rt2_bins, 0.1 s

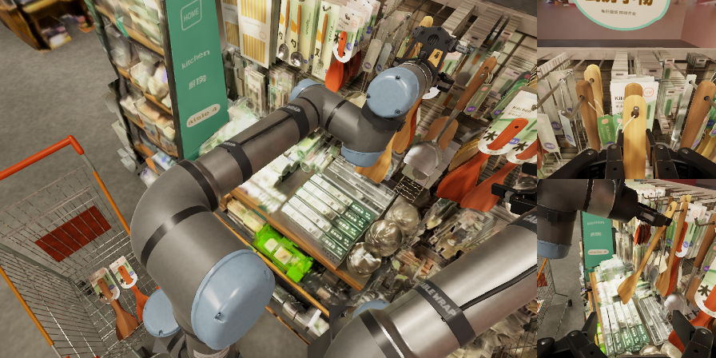R 219 -415 1416, 69 49 -53, 57 -82 -1, 88. L 518 -333 1422, 76 -53 -38, -57 -82 1, 28. Camera -125 8 1884, 55 3 -84, 7 -100 1

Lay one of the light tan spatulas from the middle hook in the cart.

0 128 128 128 128 128 128 0 126 129 130 129 128 128 255
